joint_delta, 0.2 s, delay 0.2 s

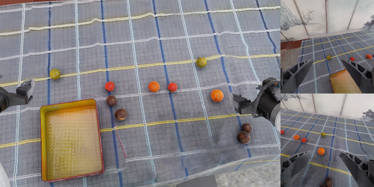R joints -133 -35 106 -120 55 29 -7, 377 -337 151, 72 13 -68, 19 -98 1, 79. L joints 92 -81 -115 -118 27 52 -61, 460 301 239, 78 -21 -59, -27 -96 -1, 79. Camera 89 15 901, 40 -5 -92, -13 -99 0

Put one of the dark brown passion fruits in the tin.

R485519492496531496471500
